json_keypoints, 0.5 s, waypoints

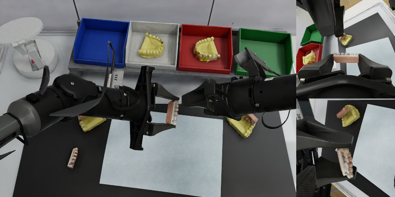R 282 -100 229, 21 76 -62, 13 -65 -75, 75. L 283 -44 194, 13 -82 -56, -88 17 -45, 51. Camera 1 -1 770, 48 0 -88, -2 -100 -1
{"right": {"points": [256.9, -191.1, 303.3, 275.6, -69.5, 264.5, 287.8, -131.0, 193.4]}, "left": {"points": [267.8, 54.1, 260.8, 252.1, -38.3, 177.9, 314.5, -50.1, 209.7]}}

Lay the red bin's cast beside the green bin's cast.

{"right": {"points": [296.7, -188.0, 313.5, 328.0, -82.7, 245.5, 334.6, -162.0, 192.8]}, "left": {"points": [237.2, 50.3, 267.2, 280.6, -4.0, 164.8, 296.5, -41.6, 209.3]}}
